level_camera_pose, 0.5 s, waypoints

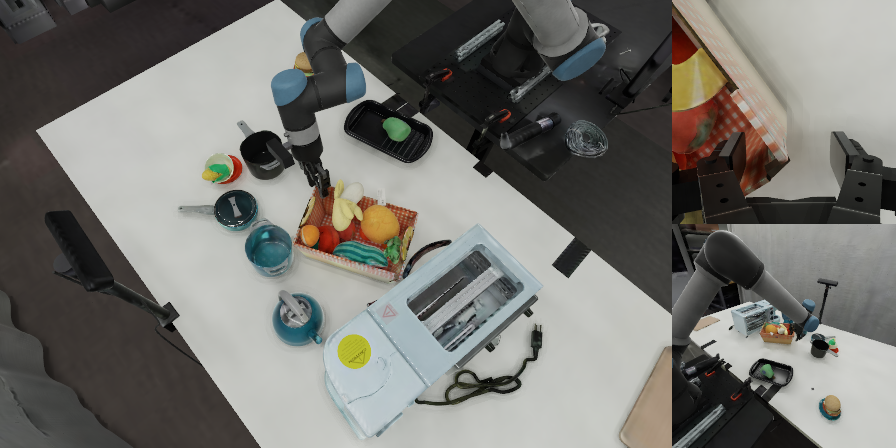R -44 931 578, 18 94 -28, -51 33 79, 50. Camera 1018, 0 89 45, 100 0 0
R489733395518594472449533579050

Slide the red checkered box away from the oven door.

R497733410511594468471534589050
